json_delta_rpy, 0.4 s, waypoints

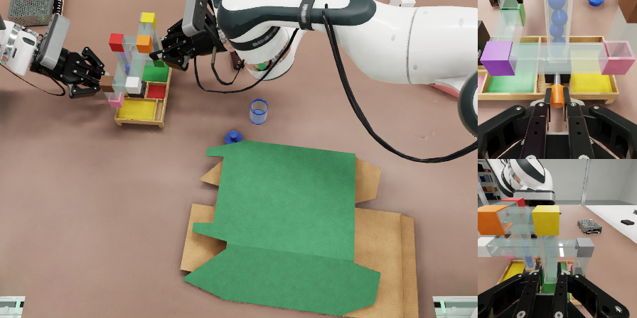R 596 172 118, 7 89 -44, 100 -8 0, 24. L 547 286 53, -6 -79 -60, -100 8 1, 16. Camera 20 -6 834, 40 -1 -92, -1 -100 1

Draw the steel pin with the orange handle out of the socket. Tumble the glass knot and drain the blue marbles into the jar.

{"right": {"rotation": {"roll": -0.1, "pitch": 0.0, "yaw": 0.1}, "grip": 0.00}, "left": {"position": {"x": 2.0, "y": 17.0, "z": 0.0}, "rotation": {"roll": 0.8, "pitch": -0.3, "yaw": -0.5}, "grip": 0.01}}
